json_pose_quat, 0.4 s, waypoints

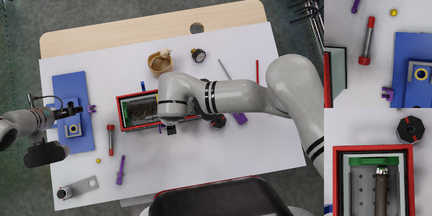R 271 -6 96, 1 0 -100, -100 -1 -1, 13. L 340 271 133, 24 -16 -96, -5 98 -18, 61. Camera 155 35 984, 18 -3 -98, -17 -98 0
{"right": {"position": [0.271, -0.006, 0.096], "rotation": [0.004, -0.710, 0.704, -0.004], "gripper": 0.013}, "left": {"position": [0.340, 0.271, 0.133], "rotation": [0.116, -0.033, 0.989, -0.087], "gripper": 0.061}}

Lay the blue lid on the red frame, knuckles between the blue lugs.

{"right": {"position": [0.272, -0.006, 0.102], "rotation": [0.004, -0.710, 0.704, -0.005], "gripper": 0.011}, "left": {"position": [0.364, 0.285, 0.110], "rotation": [0.132, -0.012, 0.990, -0.042], "gripper": 0.062}}
